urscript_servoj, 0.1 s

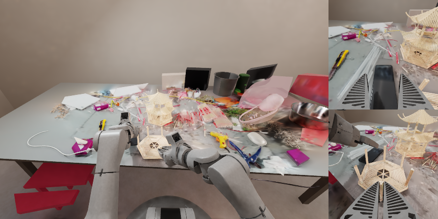R joints -78 -12 -27 -136 5 -69 5, 346 48 67, 66 46 -60, 58 -82 0, 9. L joints 70 -10 2 -123 4 69 11, 490 233 81, 80 13 -59, 16 -99 0, 87. Base. Camera -118 24 612, 84 1 -54, 2 -100 0
servoj([-1.3628, -0.2138, -0.4676, -2.3757, 0.0814, -1.2119, 0.0898]) # right
rq_move(235) # right
servoj([1.2183, -0.1721, 0.0297, -2.1475, 0.0739, 1.1974, 0.1905]) # left
rq_move(70) # left
set_base([0.000, 0.000, 0.0000])

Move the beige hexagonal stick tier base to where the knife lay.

servoj([-1.3601, -0.2120, -0.4676, -2.3760, 0.0814, -1.2137, 0.0898]) # right
rq_move(249) # right
rq_move(68) # left
set_base([0.000, 0.000, 0.0002])
